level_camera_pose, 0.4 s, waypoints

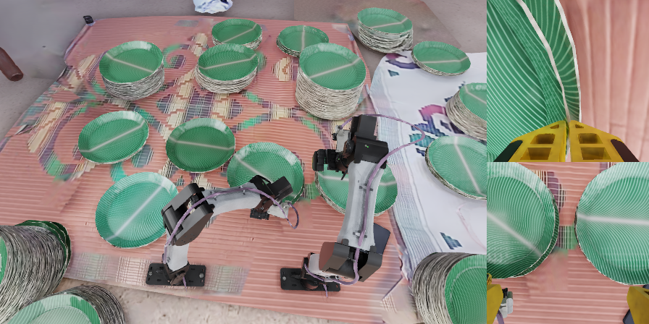R 288 683 460, 1 89 46, 100 2 -6, 94. L 67 919 423, 2 95 31, -19 31 -93, 2. Camera 982, 0 82 57, 100 0 0
R572671365501589546600502494094 L517730356502595531481531407002

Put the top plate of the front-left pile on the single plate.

L517732355500596530482529406000
